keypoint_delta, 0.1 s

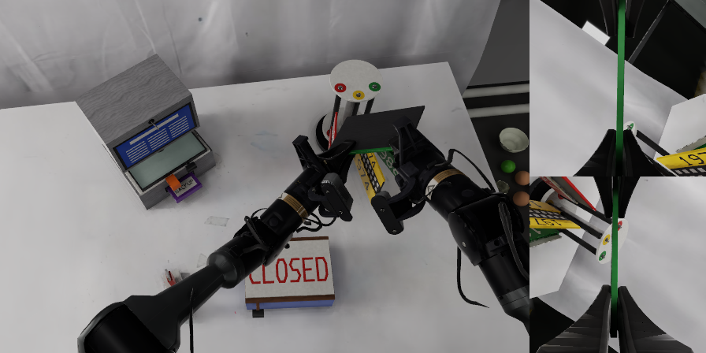R 195 610 381, -21 53 83, -47 -79 38, 4. L 127 664 409, 68 -5 74, 47 79 -38, 4. Camera 944, -2 88 47, 100 2 0

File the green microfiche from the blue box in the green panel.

R500501500498495502502502499 L500500500498497502502504499
